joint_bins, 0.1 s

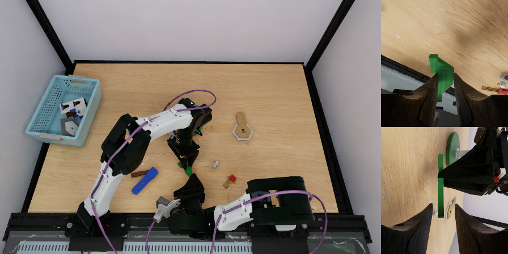R joints 94 103 34 20 65 -35, 146 -14 71, 89 33 -31, 34 -4 94, 31. L joints -47 128 100 -77 6 -80, 209 7 54, -25 12 -96, 54 -81 -24, 21. Camera -152 0 963, 50 -1 -87, 0 -100 1

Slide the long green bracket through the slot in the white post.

128 128 128 127 128 129 85 128 128 128 128 128 128 0
